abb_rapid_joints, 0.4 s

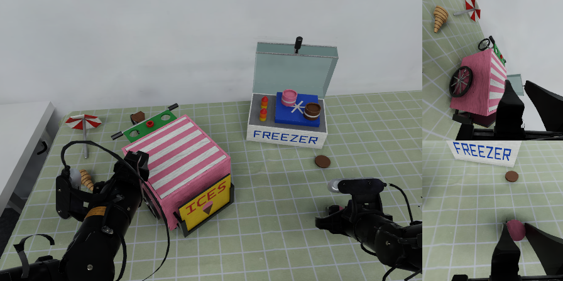R joints 19 95 -18 29 -25 -14, 296 -250 29, 64 3 -77, 2 -100 -2, 38. L joints -52 73 -26 -74 -48 -25, 309 157 210, 94 -9 -32, 27 -36 89, 32. Camera 17 9 606, 66 3 -75, 0 -100 -5
T_ROB_R: MoveAbsJ [18.6,94.7,-17.8,29.0,-25.2,-14.4], vmax, fine, tool0;
T_ROB_R: g_MoveTo 38.3;
T_ROB_L: MoveAbsJ [-52.4,73.1,-26.2,-74.2,-47.8,-25.3], vmax, fine, tool0;
T_ROB_L: g_MoveTo 31.7;

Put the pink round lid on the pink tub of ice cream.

T_ROB_R: MoveAbsJ [10.5,89.3,-35.0,26.6,-2.3,-19.5], vmax, fine, tool0;
T_ROB_R: g_MoveTo 33.9;
T_ROB_L: g_MoveTo 32.2;
